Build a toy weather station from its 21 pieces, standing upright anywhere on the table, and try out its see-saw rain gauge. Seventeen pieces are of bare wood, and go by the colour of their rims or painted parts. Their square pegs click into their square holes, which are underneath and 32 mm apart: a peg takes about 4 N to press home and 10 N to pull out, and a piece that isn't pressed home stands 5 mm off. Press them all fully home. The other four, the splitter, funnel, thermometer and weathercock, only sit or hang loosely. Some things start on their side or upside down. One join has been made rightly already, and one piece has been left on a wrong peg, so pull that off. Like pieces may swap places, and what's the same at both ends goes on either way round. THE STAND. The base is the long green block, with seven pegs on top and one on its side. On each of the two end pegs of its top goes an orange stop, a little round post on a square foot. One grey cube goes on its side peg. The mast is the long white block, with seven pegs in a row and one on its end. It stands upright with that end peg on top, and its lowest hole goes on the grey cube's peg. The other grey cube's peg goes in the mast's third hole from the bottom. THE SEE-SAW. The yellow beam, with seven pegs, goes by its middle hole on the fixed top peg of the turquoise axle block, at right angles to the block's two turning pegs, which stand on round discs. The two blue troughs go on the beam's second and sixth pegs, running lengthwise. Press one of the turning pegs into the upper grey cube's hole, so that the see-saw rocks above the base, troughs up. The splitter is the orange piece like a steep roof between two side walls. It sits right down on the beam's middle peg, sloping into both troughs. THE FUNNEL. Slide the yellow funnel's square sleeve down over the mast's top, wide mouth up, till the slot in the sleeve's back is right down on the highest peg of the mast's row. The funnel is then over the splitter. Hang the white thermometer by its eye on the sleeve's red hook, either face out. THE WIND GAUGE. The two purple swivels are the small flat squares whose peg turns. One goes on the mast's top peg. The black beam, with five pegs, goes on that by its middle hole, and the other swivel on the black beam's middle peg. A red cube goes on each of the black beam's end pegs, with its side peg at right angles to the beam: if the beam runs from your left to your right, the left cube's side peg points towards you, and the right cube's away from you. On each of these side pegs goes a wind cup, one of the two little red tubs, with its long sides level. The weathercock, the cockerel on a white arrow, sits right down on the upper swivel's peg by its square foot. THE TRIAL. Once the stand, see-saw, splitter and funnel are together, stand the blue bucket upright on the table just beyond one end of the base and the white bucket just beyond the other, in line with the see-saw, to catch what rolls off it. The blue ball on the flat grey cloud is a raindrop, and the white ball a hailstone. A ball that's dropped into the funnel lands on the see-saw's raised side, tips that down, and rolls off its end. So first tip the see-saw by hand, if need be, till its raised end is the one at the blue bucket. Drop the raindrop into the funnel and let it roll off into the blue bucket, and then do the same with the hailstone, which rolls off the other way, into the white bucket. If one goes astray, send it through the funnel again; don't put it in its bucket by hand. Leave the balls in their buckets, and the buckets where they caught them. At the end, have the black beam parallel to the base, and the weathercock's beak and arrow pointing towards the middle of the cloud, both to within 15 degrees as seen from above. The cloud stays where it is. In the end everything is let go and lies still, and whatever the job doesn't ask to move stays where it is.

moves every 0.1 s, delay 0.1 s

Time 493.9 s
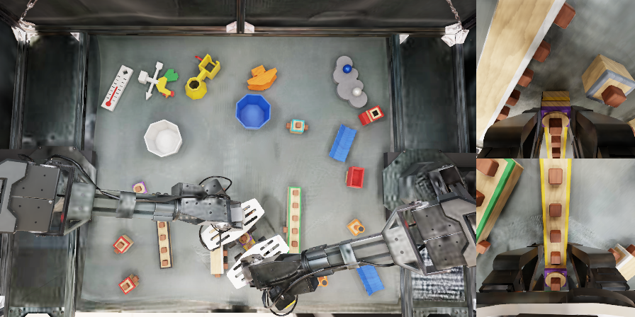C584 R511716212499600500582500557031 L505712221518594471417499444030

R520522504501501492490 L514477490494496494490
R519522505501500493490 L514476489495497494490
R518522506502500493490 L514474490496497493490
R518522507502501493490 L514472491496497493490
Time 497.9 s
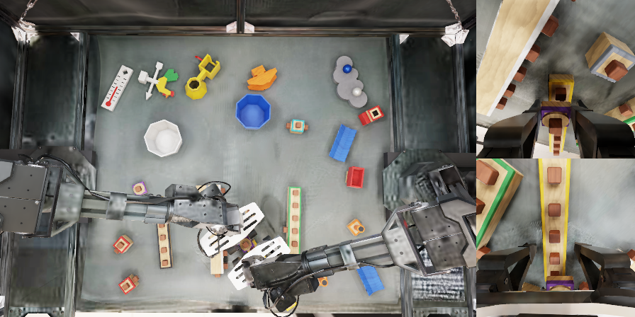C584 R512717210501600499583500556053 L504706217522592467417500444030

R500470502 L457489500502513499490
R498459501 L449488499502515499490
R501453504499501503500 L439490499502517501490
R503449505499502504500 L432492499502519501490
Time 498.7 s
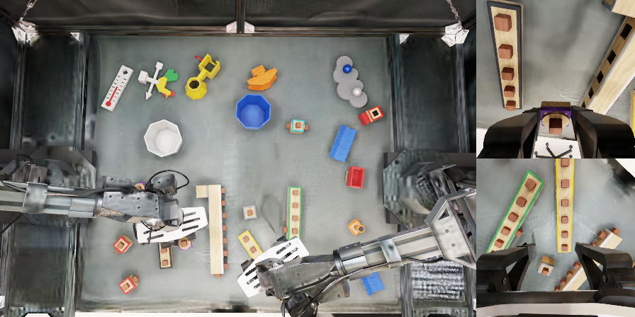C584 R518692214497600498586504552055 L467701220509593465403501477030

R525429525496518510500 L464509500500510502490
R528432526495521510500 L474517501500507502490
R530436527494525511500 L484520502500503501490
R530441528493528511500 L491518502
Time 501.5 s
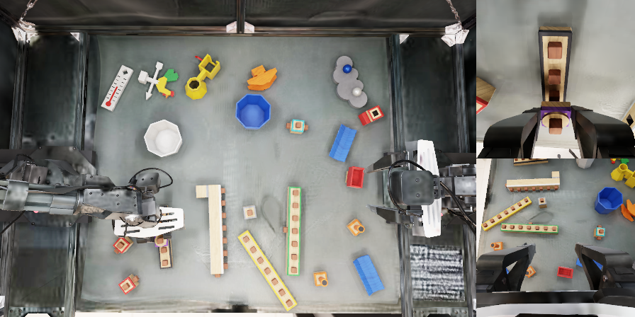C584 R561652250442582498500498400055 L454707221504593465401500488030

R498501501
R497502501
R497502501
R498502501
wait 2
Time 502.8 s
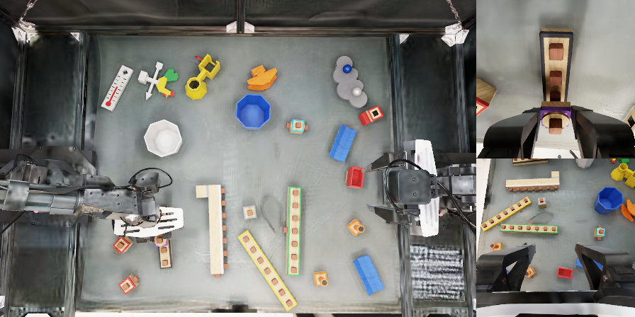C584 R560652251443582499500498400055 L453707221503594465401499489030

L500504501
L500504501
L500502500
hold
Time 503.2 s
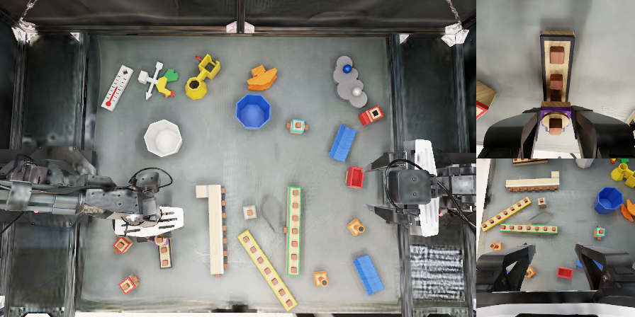C584 R560652251443582499500498400055 L453708221503594466401499489030

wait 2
L499502501
L497501503
L498502502
L500502502
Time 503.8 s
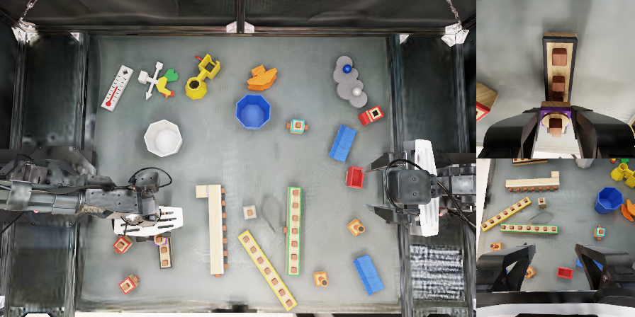C584 R560652251443582499500498400055 L453709221502594466401498489030

L501502501
L501503501
L500504501
L500504502
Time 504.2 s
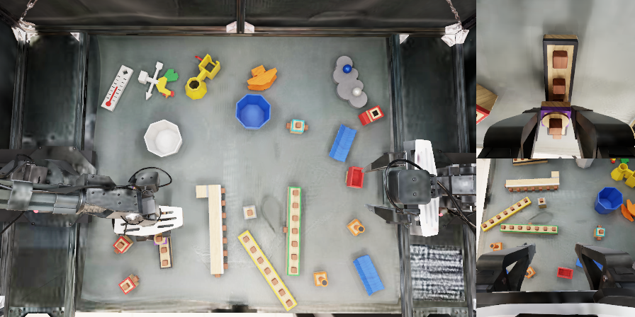C584 R560652251443582499500498400055 L453710222503594465401499489030

L498506503
L497507504
L497506504
L497504503
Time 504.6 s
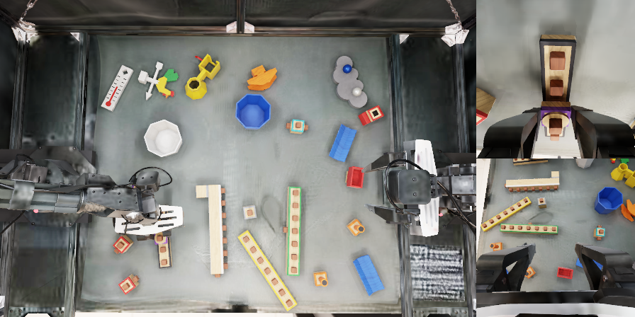C584 R560652251443582499500498400055 L452711222503594465401499489030

L499501502
L500501502
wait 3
L498505504503501501490
L495508507504503501490
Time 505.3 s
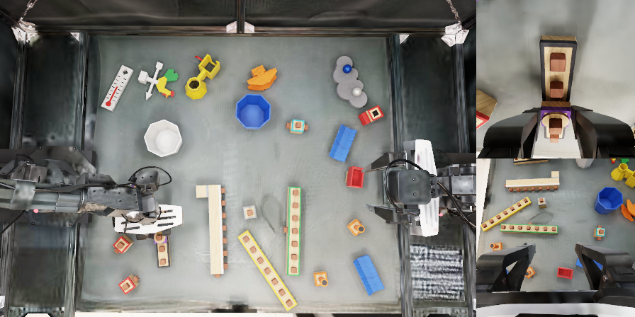C584 R560652251443582499500498400055 L452711222503594465401499489030

L493510509505504501490
L492512510505505501490
L492511509505504502490
L492510508504503502490
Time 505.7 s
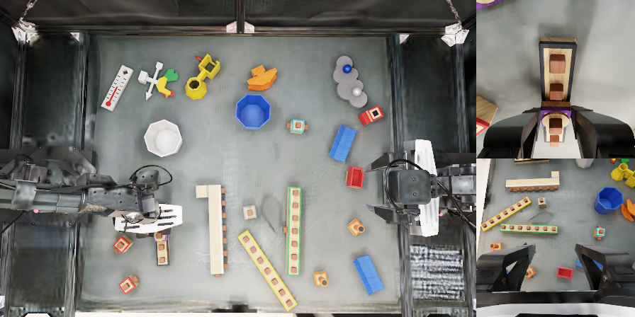C584 R560652251443582499500498400055 L452712223503595468400500491030

L493508507503503502490
L493508507503503502490
L493508507503503502490
L497503501500499501490
L502498495497496501490
L502499495497496501490
L501499496
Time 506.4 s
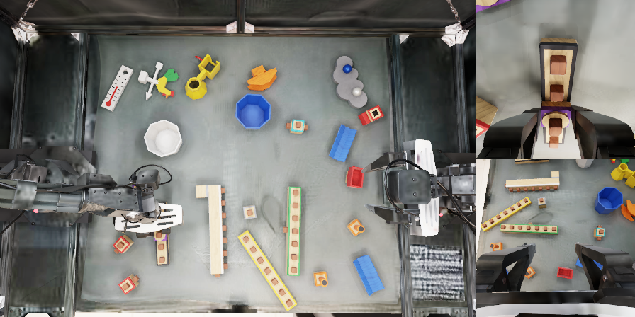C584 R560652251443582499500498400055 L452712223503594467401499490030

L500500497
L500499497
L500499497
L500499497
L500500497
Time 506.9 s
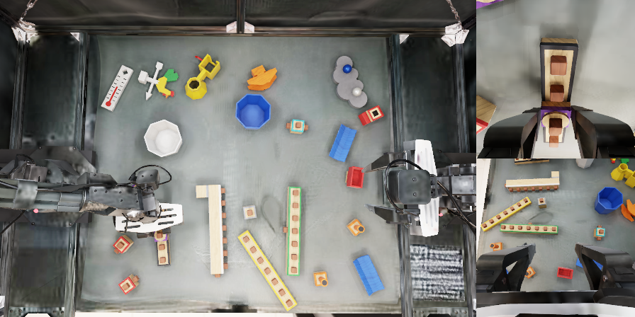C584 R560652251443582499500498400055 L452712223503594466401499488030

L500500498
hold
R500503498501498499486 L500500499500501500526
R498506496503495498486 L500499499500501500526
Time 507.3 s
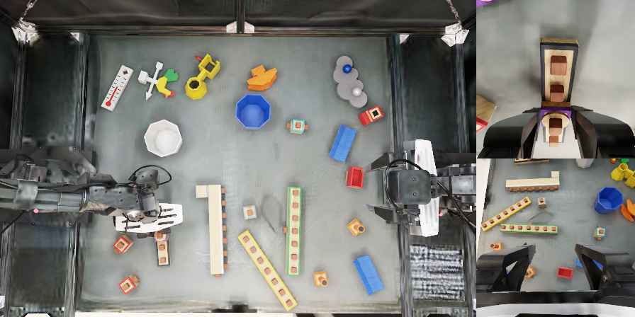C584 R560652251443582499500498400052 L452713223503594466401499488033

R499509492506491497491 L504489501500501498518
R499511488508486497500 L509479503500500496500
R500513484510481497500 L508468509500501495500
R500515483512478497500 L505462513500503495500
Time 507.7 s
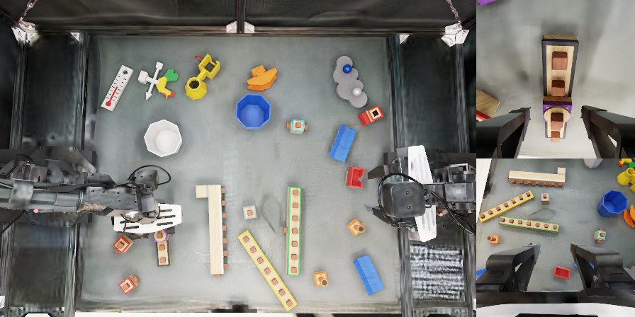C584 R560655248445584498512505401041 L452709223503594466401499489054

R500516480515475497500 L501465516502508493500
R501517478516472497500 L499471516504513490500
R501517477516471497500 L498473515506520486500
R501518478516471498500 L498473516507523484500
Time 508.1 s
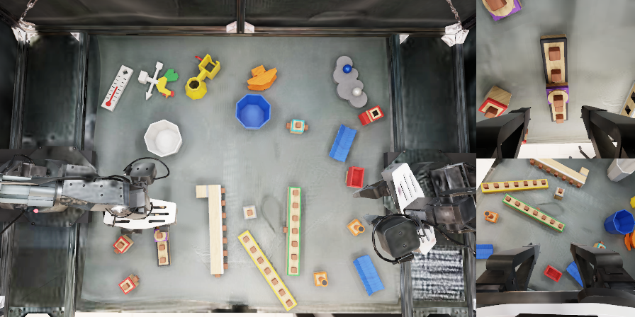C584 R560660241449586496542521412041 L451699227506594467400507502055

R500518478516471498500 L497471518509525483500
R500519478516470498500 L497469518510526482500
R500519479515470498500 L497468519511527482500
R500518479515471498500 L498468519512526482500
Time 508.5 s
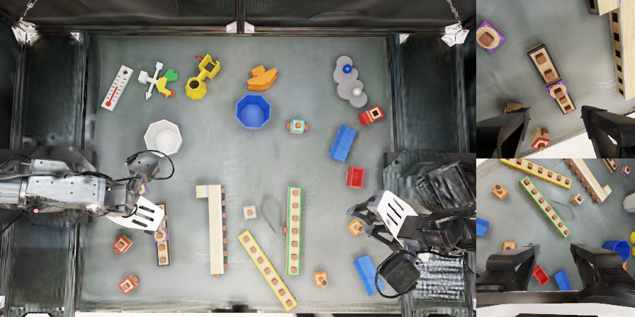C584 R560666233453588495571535439041 L449690232516595473410525535055

R501519479515471498500 L499467519513526482500
R501519478515470498500 L500464519514526481500
R501518478514470499500 L502463520515525481500
R501518479514470499500 L501463520517524482500
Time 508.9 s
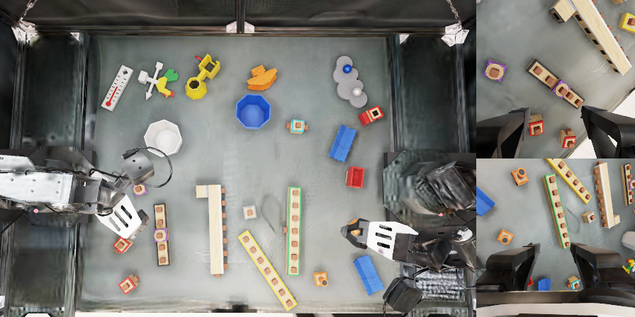C584 R560672227456590495587540471041 L447681237525594478430534564055

R501518479514470499500 L501462520518524482500
R501518479514470499500 L501461519519524483500
R501517479514469499500 L501462519519523484500
R502517479513469500500 L501463517520522485500
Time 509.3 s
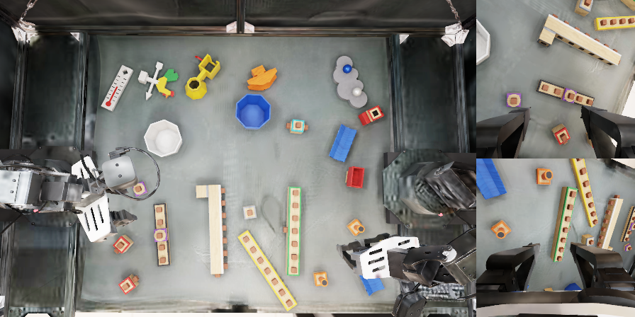C584 R559679219460592495590540518041 L446668244540591487465528589055

R501517480513470500500 L501466516518519486500
R502517480512470500500 L501468514517516488500
R502517480513469500500 L502473512515513490500
R502516479512469500500 L502476510513511491500
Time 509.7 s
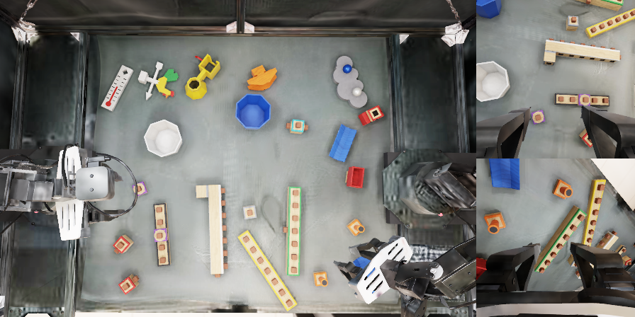C584 R559685212462593496575533556041 L445659249551586495490512599055

R501515480512469500500 L503479508510509493500
R501514479512469501500 L502482507508506494500
R500512478511469501500 L503487504505503496500
R499510477510469502500 L504490502502502497500
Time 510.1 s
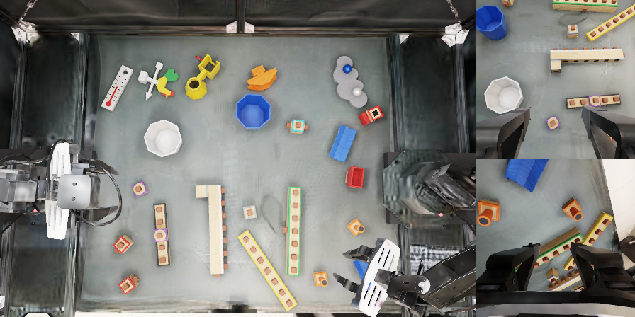C584 R560692206465594497548520586041 L445654251556583498501502600055

R498509478509471502500 L505492502
R498508478509472502500 L505492502
R498507480508475502500 L505492503
R499506482507477501500 L505492503
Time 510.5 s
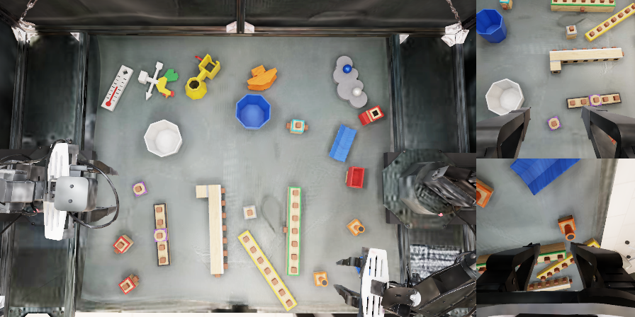C584 R560698199467594497514508599041 L445654251556583498503501600055

R499504485505481501500 L504495502
R499503487504484501500 L503497501
R497504489502490502500
R495507492501494502500
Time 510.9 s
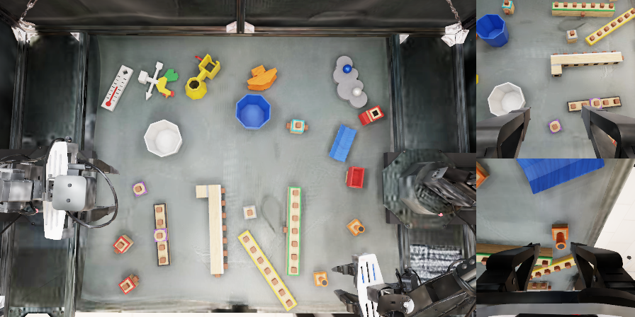C584 R560702196468595497492500600041 L446652251557582498503500600055

R496503494500497502500
R498498496
R499495497
R499494497
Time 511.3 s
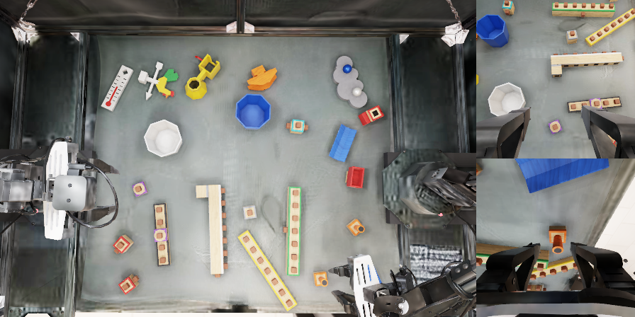C584 R559704195467594497489499599041 L446652251557582498503500600055

R499494497
R499494497
R499494497
R499495498
R500497499
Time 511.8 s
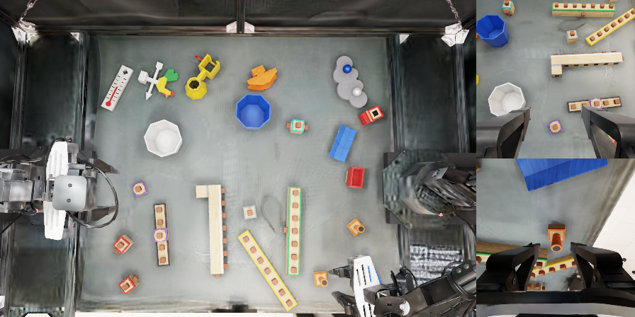C584 R558703194466594496488500599041 L446652251557582498503500600055

hold
hold
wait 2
R499510502
R499520504501500499500
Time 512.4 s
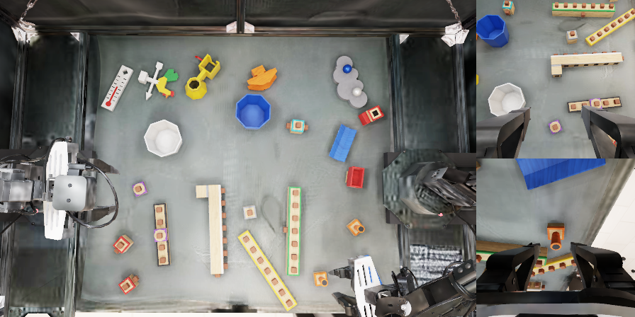C584 R558703194466594496488500599041 L446652251557582498502500600055

R495528503
R493530503501500498500
R492524503
R492517503500501500500
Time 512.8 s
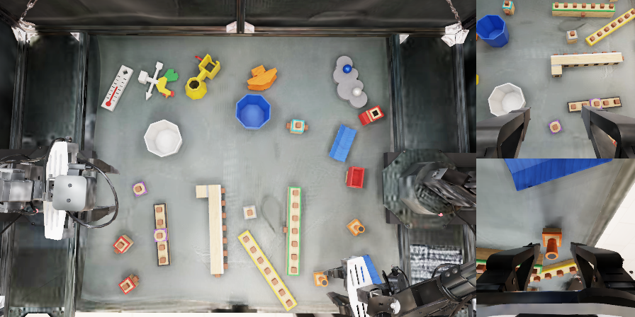C584 R556710192466594495487501599041 L446652251557582498502500600055

R495511503501501500465
R498506503501501500465
R498504504500501500480
R499503503500500499492
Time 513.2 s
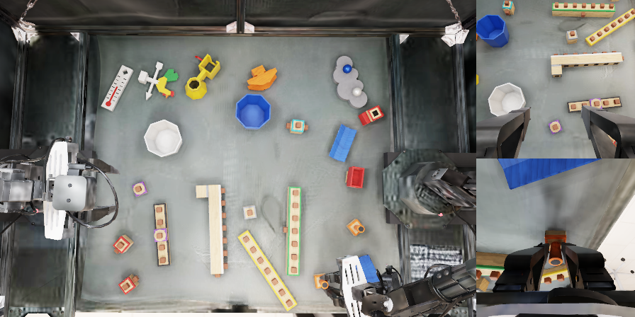C584 R555712192466594495487501599015 L446652251557582498502500600055

R500504504501501499492
R500503505501501499492
R499503504
R499503504
R500503504
R499502504
R500502504
R500502504
R500502503
R500502503
R500502503
R500502503
R500502503
R500502503
R500502503
R497492500500500501490
R494481496498500502490
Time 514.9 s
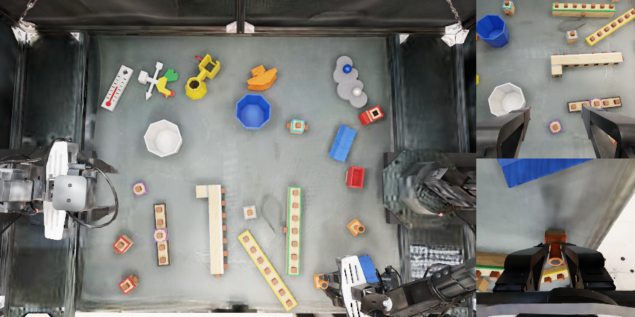C584 R555712192466594494488501599015 L446652251557582498502500600055

R493471497
R493462494498500502490
R487460499499503501490
R481460503500505500490
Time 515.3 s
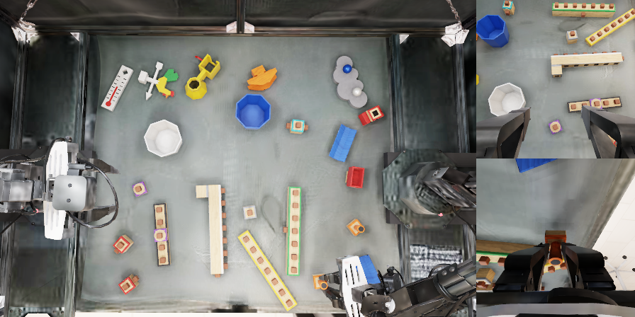C584 R552705193466594496489501599015 L446652251557582498502500600055

R473465506500507501490
R470469506500507501490
R470479504499506501490
R471489502499505501490
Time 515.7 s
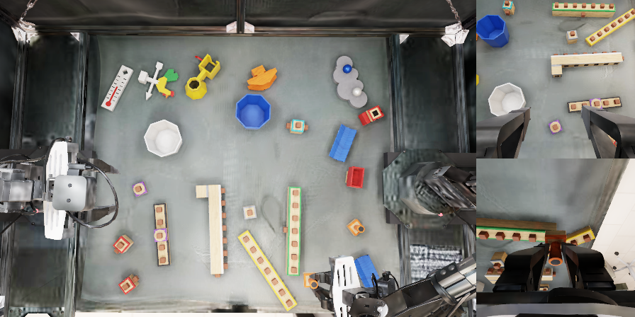C584 R545696197466594500497499600015 L446652251557582498502500600055

R480501502499503501490
R487509501
R493510498
R498510498
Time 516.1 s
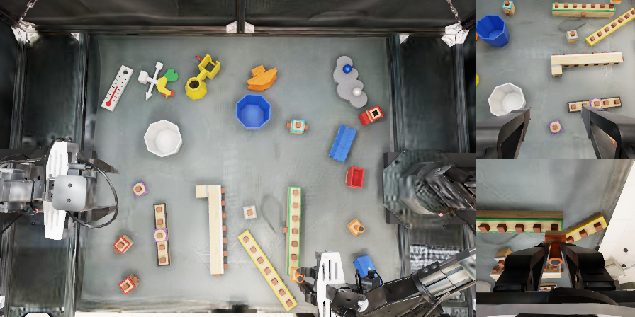C584 R537698200467594502504499600015 L446652251557582498502500600055

R502505498
R502501497
R502498496
R502498496
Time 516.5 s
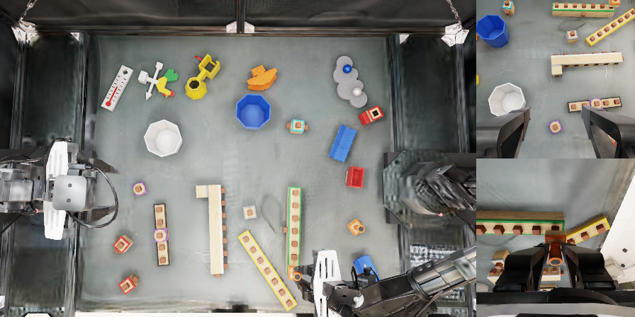C584 R536700200466594502503499600015 L446652251557582498502500600055

R502497496
R502497496
R502498496
R501497497
R501498497
R501498497
R501499498
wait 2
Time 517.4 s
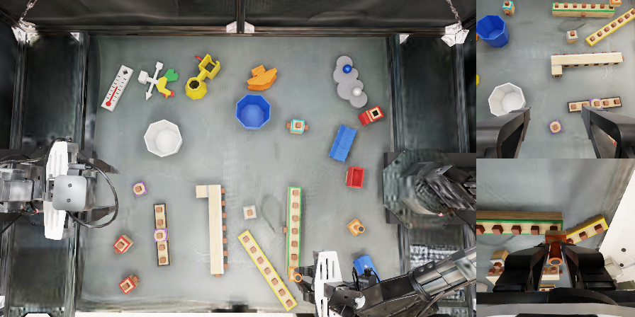C584 R536700200466594501502499600015 L446652251558582498502500600055

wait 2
R501502501
R502504502500501500490
R501503501
R501503502
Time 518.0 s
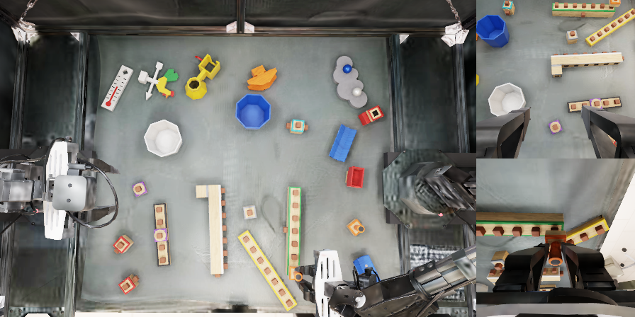C584 R537700200466594502503499600015 L446652251558582498502500600055

R500504501
R500503500
R499502500
R500502500
